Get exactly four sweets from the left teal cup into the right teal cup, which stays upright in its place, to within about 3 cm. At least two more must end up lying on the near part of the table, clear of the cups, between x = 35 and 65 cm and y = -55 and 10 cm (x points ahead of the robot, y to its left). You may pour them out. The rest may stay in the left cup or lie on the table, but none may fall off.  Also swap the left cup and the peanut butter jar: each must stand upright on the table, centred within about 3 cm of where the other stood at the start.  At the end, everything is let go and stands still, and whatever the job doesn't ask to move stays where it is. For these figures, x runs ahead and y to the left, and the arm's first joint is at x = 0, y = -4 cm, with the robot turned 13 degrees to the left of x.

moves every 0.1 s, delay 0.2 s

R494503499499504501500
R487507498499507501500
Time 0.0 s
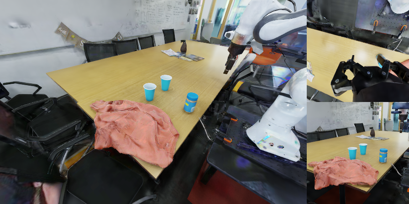C538 R616577427508597521456522413088e688486325

R474513497498514503500
R462517496497519504500
R454520496496523505500
R451521497495525505500
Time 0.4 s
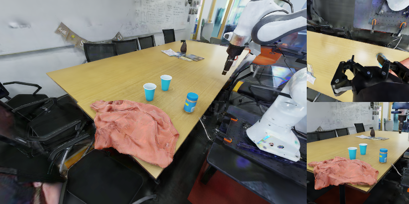C538 R612580426508598519447520418088e685484328

R450522499495526505500
R450522499495526504500
R449522499495526504500
R449522499494526505500
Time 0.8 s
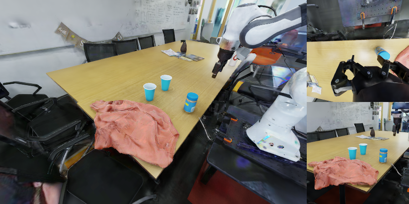C538 R600586423507599513428515432088e675478336

R449522499494527505500
R449523499495527505500
R449522498495526505500
R452521498495524505500
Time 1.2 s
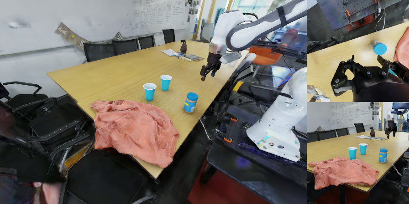C538 R587592422506600507412508452088e664475345

R461516498496519504500
R468515500497516503500
R472513500497514503500
R475511499497512503500
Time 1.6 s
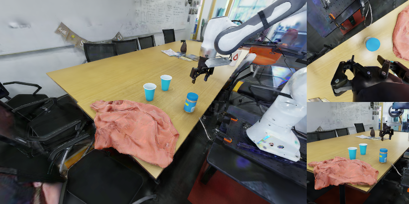C538 R576598421504600503405504470088e655474352

R478510499498511503500
R481508499498509503500
R485508499499506502500
R488508499499504502500
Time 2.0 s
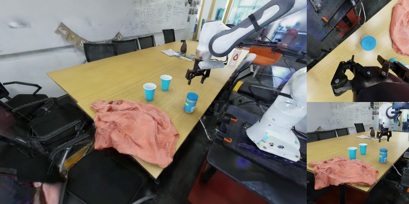C538 R572602421502600501402502480088e651475356

R490508499499504502500
R491509499499503502500
R491508498499503502500
R492505498499503502500
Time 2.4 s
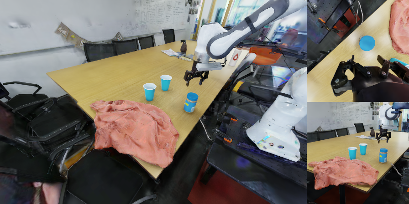C538 R570604421502600500402502482088e649475358

R493502498499503502500
R493500498
R493499498
R493499499
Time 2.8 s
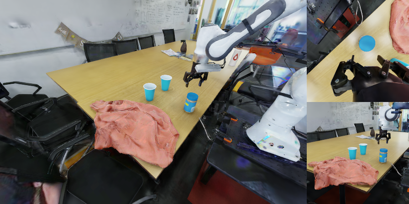C538 R570606421502600500402502482088e648475359

R493499499
R495499499
R495500499
R496500499
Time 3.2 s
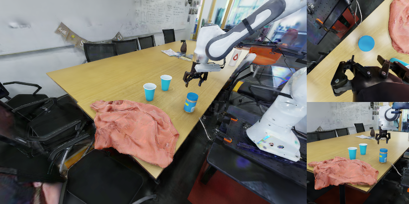C538 R570605421501600500401501483088e648475359

R496500499
R496500499
R496500499
R496500499
R496500499
R497500500
hold
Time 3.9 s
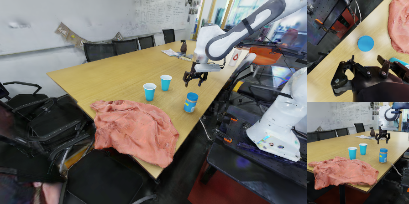C538 R569605421500600499401500484088e647475359

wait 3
R500506499
R500513499
R500527496
R500539493
R502541492
